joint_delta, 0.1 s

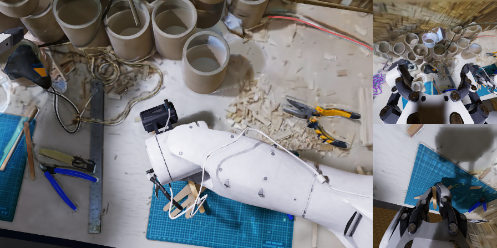R joints -28 -82 -2 -81 -25 50 75, 307 37 33, 1 0 -100, 47 -88 1, 8. L joints 81 -50 -110 -125 35 -3 -74, 458 346 369, 79 -22 -58, -26 -96 0, 120. Camera 217 25 952, 19 2 -98, 11 -99 0

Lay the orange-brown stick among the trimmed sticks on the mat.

R510464482537531495482492
